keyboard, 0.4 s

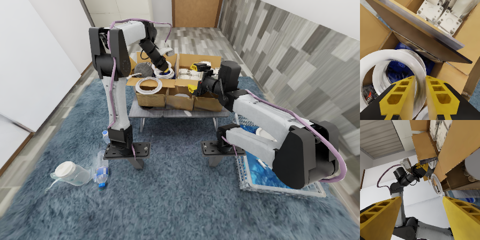R 59 323 505, -71 14 70, -7 96 -26, 78. L -81 383 676, 48 86 18, 47 -8 -88, 17. Camera 799, 1 79 61, 100 -2 0

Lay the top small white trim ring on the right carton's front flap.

R> x1 L> d5 r48 s13 k5 q4 l5 x8
